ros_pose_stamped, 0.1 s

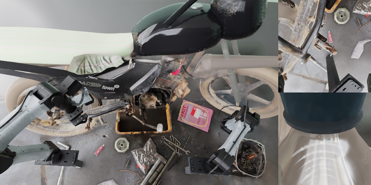R 314 -814 197, 4 -96 -28, -100 -5 1, 97. L 183 269 587, 10 -13 -99, -74 -67 2, 98. Camera -93 -13 1325, 48 0 -88, 5 -100 2
right_pose: {position: {x: 0.3139, y: -0.8139, z: 0.1970}, orientation: {x: 0.582, y: -0.550, z: 0.430, w: 0.417}}
right_gripper: {position: 0.0973}
left_pose: {position: {x: 0.1832, y: 0.2691, z: 0.5866}, orientation: {x: 0.912, y: -0.403, z: 0.071, w: 0.040}}
left_gripper: {position: 0.0982}

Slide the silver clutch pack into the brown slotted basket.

right_pose: {position: {x: 0.3153, y: -0.8059, z: 0.2009}, orientation: {x: 0.585, y: -0.549, z: 0.431, w: 0.414}}
right_gripper: {position: 0.0978}
left_pose: {position: {x: 0.1685, y: 0.2157, z: 0.5198}, orientation: {x: 0.858, y: -0.513, z: 0.011, w: 0.015}}
